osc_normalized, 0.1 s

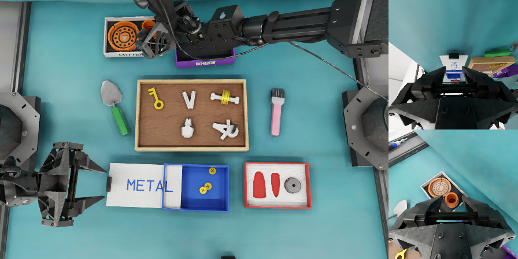R 263 104 54, 50 61 -61, 75 -66 -4, 56. L -123 202 86, -4 -50 -87, 100 -6 -1, 47. Camera -128 -3 673, 20 0 -98, -2 -100 0

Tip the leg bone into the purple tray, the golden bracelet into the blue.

[0.000, 0.001, 0.053, 0.000, 0.000, 0.000, -0.75, 0.000, 0.000, 0.000, 0.000, 0.000, 0.000, -0.49]
